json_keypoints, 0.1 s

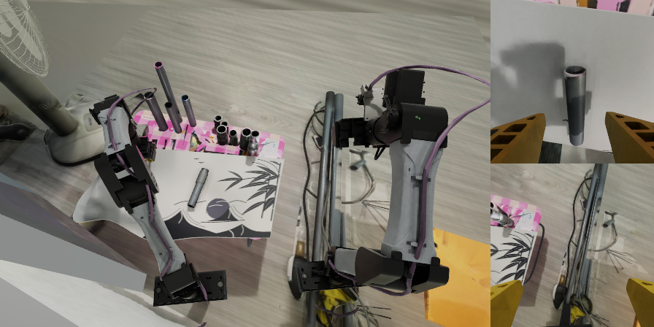R 277 -264 321, 50 -3 -87, -4 -100 1, 94. L 410 370 74, -8 3 -100, -5 -100 -2, 56. Camera -92 39 904, 48 -2 -88, -9 -100 -2
{"right": {"points": [217.6, -260.3, 424.8, 279.8, -206.5, 320.4, 274.7, -320.7, 321.1]}, "left": {"points": [419.3, 366.7, 193.9, 408.0, 332.0, 73.5, 411.8, 407.7, 75.1]}}

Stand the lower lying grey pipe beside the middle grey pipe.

{"right": {"points": [217.6, -260.3, 424.9, 279.7, -206.4, 320.4, 274.6, -320.7, 321.1]}, "left": {"points": [410.0, 368.7, 191.9, 390.4, 330.8, 73.5, 394.2, 407.2, 73.0]}}
